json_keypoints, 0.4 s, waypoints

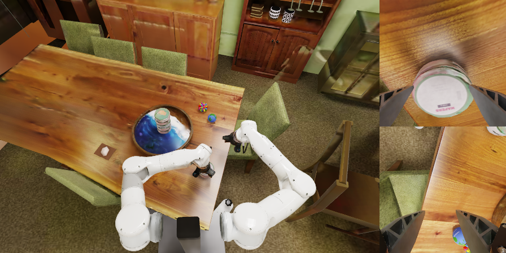R 525 -245 129, 36 13 -93, 0 99 14, 44. L 370 -81 54, 12 -10 -99, 65 76 0, 79. Camera -117 -8 1259, 56 1 -83, -1 -100 -2
{"right": {"points": [482.3, -261.0, 239.5, 524.9, -277.1, 123.9, 525.1, -213.4, 133.1]}, "left": {"points": [355.6, -68.2, 172.7, 402.3, -43.0, 54.2, 337.7, -118.3, 54.2]}}

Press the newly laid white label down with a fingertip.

{"right": {"points": [482.1, -260.8, 239.3, 524.7, -276.9, 123.8, 524.9, -213.6, 132.7]}, "left": {"points": [358.1, -61.7, 187.9, 399.1, -44.8, 67.5, 343.8, -116.7, 72.9]}}
